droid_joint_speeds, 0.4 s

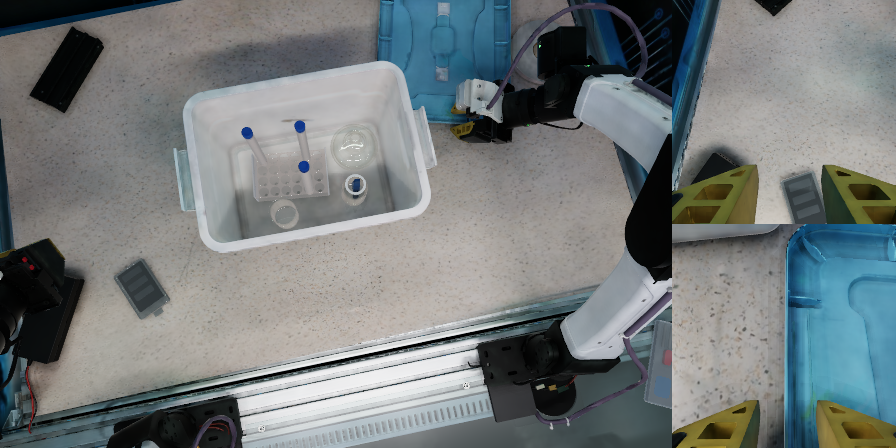R joints -10 122 77 -35 -44 -85, 422 -263 30, 25 67 -70, 96 -24 11, 25. L joints 17 61 59 -47 7 7, 290 373 230, 66 8 -75, 13 -99 1, 30. Camera 172 13 761, 15 -3 -99, -20 -98 0

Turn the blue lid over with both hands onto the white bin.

[-0.01, 0.00, -0.01, 0.01, -0.01, 0.01, 0.73, 0.00, 0.00, 0.00, 0.00, 0.00, 0.00, 0.68]
